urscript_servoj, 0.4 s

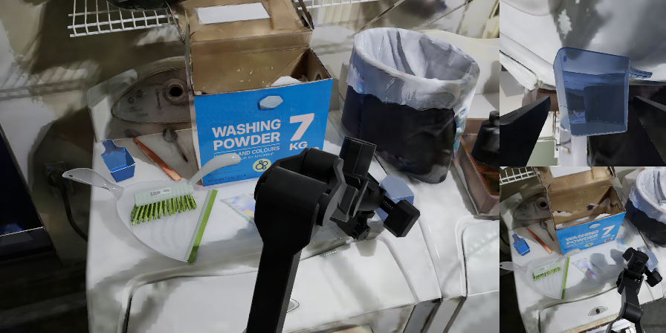R joints -40 109 54 22 23 -165, 323 -366 44, 32 -80 -51, 93 37 0, 85. Camera -249 49 681, 74 -15 -65, -20 -98 0
servoj([-0.7069, 1.8971, 0.9340, 0.3797, 0.4099, -2.8845])
rq_move(2)

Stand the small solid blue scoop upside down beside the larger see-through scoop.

servoj([-0.6103, 1.5660, 0.8506, 0.0314, 0.3986, -2.5379])
